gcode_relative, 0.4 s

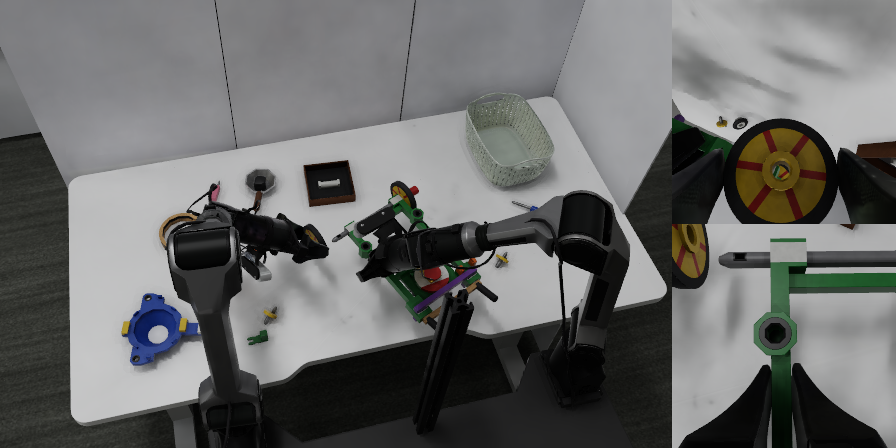R 257 -1 105, 50 21 -84, 41 -91 2, 12. L 321 115 105, 6 -77 -64, 86 36 -36, 73. Camera -433 230 1231, 57 -12 -81, -21 -98 0

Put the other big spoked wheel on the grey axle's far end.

T1 G91 G1 X0.0 Y0.0 Z0.0 A0.0 B0.0 C0.0 S0.0
T2 G91 G1 X-5.2 Y-6.0 Z0.2 A-0.7 B2.6 C1.0 S32.3
